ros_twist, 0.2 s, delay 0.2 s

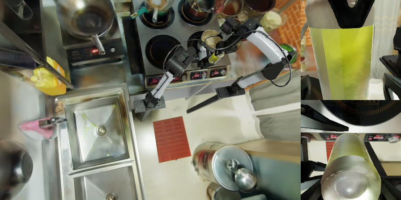R 210 -166 557, 1 0 -100, 2 -100 0, 57. L 213 -143 485, -14 -99 2, -99 14 0, 81. Camera -201 440 1415, 21 -14 -97, -18 -98 10

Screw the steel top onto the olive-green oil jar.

right_twist: {linear: {x: 0.002, y: 0.001, z: 0.000}, angular: {x: 0.00, y: 0.00, z: 0.00}}
right_gripper: {position: 0.047}
left_twist: {linear: {x: -0.004, y: -0.024, z: 0.000}, angular: {x: 0.00, y: 0.00, z: 0.00}}
left_gripper: {position: 0.078}
